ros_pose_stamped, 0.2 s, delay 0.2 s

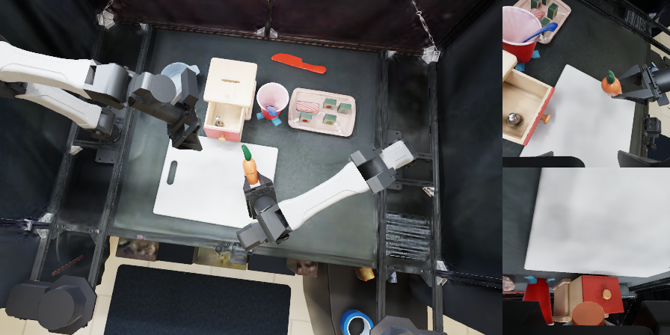R -118 -16 112, 62 33 -71, -40 91 7, 30. L -47 140 201, -7 -73 -68, -90 -26 36, 74. Camera -294 -23 954, 23 1 -97, 9 -100 1
right_pose: {position: {x: -0.1176, y: -0.0156, z: 0.1121}, orientation: {x: -0.175, y: 0.908, z: 0.111, w: 0.364}}
right_gripper: {position: 0.0298}
left_pose: {position: {x: -0.0471, y: 0.1398, z: 0.2006}, orientation: {x: 0.770, y: -0.496, z: 0.185, w: 0.356}}
left_gripper: {position: 0.0739}

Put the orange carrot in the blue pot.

right_pose: {position: {x: -0.0834, y: 0.0211, z: 0.1221}, orientation: {x: -0.192, y: 0.864, z: 0.138, w: 0.444}}
right_gripper: {position: 0.0000}
left_pose: {position: {x: -0.0472, y: 0.1134, z: 0.2062}, orientation: {x: 0.786, y: -0.451, z: 0.181, w: 0.382}}
left_gripper: {position: 0.0740}
